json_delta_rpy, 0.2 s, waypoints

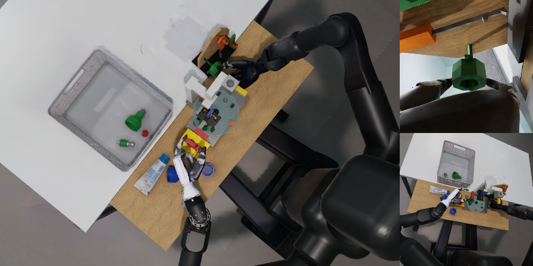R 509 -178 89, 92 38 1, -10 28 -95, 45, tips -30 90 162, -35 152 177, -32 94 110, -52 98 108, -68 101 103. L 416 78 194, 0 -100 9, 100 0 0, 56, tips -7 103 161, -6 180 165, 9 105 109, 27 109 111, 48 115 108. Camera 356 140 1351, 6 -8 -99, -81 -59 0

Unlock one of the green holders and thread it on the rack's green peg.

{"right": {"position": {"x": 9.9, "y": -1.3, "z": -3.8}, "rotation": {"roll": 0.0, "pitch": 0.6, "yaw": -0.2}, "grip": 0.00, "thumb": {"thumb_x": 0.0, "thumb_y": -0.1, "thumb_z": 0.0}, "index": {"index_x": 0.0, "index_y": -0.1, "index_z": 0.0}}, "left": {"rotation": {"roll": 0.0, "pitch": -0.1, "yaw": 0.1}, "grip": 0.99, "thumb": {"thumb_x": 0.1, "thumb_y": 0.7, "thumb_z": -0.1}, "index": {"index_x": 0.0, "index_y": -0.4, "index_z": 0.1}, "little": {"little_x": 0.0, "little_y": 0.0, "little_z": -0.1}}}
